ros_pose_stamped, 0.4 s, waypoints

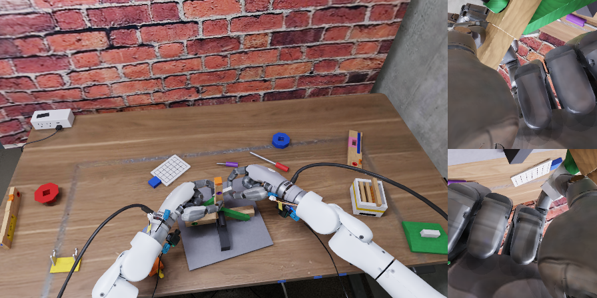R 523 -23 115, 6 76 -65, -100 9 1, 7, tips -51 -157 226, -50 -171 226, -26 -147 132, -5 -150 127, 11 -158 120. L 492 7 128, 2 -87 -50, 100 3 0, 19, tips -70 154 215, -69 181 215, -34 149 119, -14 153 120, 4 157 115. Camera 41 66 873, 64 -10 -76, -15 -99 0
right_pose: {position: {x: 0.5235, y: -0.0229, z: 0.1149}, orientation: {x: -0.612, y: 0.671, z: 0.285, w: 0.305}}
right_gripper: {position: 0.0071}
right_thumb: {thumb_x: -0.0507, thumb_y: -0.1574, thumb_z: 0.2256}
right_index: {index_x: -0.0500, index_y: -0.1706, index_z: 0.2259}
right_middle: {middle_x: -0.0262, middle_y: -0.1472, middle_z: 0.1325}
right_ring: {ring_x: -0.0051, ring_y: -0.1500, ring_z: 0.1270}
right_little: {little_x: 0.0114, little_y: -0.1582, little_z: 0.1204}
left_pose: {position: {x: 0.4918, y: 0.0072, z: 0.1277}, orientation: {x: 0.604, y: 0.620, z: -0.350, w: 0.358}}
left_gripper: {position: 0.0188}
left_thumb: {thumb_x: -0.0702, thumb_y: 0.1539, thumb_z: 0.2147}
left_index: {index_x: -0.0693, index_y: 0.1805, index_z: 0.2152}
left_middle: {middle_x: -0.0338, middle_y: 0.1493, middle_z: 0.1194}
left_ring: {ring_x: -0.0143, ring_y: 0.1531, ring_z: 0.1195}
left_little: {little_x: 0.0038, little_y: 0.1571, little_z: 0.1147}

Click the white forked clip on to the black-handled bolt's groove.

right_pose: {position: {x: 0.5227, y: -0.0216, z: 0.1143}, orientation: {x: -0.614, y: 0.670, z: 0.286, w: 0.304}}
right_gripper: {position: 0.0239}
right_thumb: {thumb_x: -0.0551, thumb_y: -0.1505, thumb_z: 0.2288}
right_index: {index_x: -0.0521, index_y: -0.1762, index_z: 0.2283}
right_middle: {middle_x: -0.0262, middle_y: -0.1472, middle_z: 0.1324}
right_ring: {ring_x: -0.0051, ring_y: -0.1499, ring_z: 0.1271}
left_pose: {position: {x: 0.4912, y: 0.0070, z: 0.1268}, orientation: {x: 0.604, y: 0.619, z: -0.353, w: 0.359}}
left_gripper: {position: 0.0344}
left_thumb: {thumb_x: -0.0735, thumb_y: 0.1484, thumb_z: 0.2165}
left_index: {index_x: -0.0719, index_y: 0.1867, index_z: 0.2168}
left_middle: {middle_x: -0.0338, middle_y: 0.1492, middle_z: 0.1195}
left_little: {little_x: 0.0038, little_y: 0.1572, little_z: 0.1146}
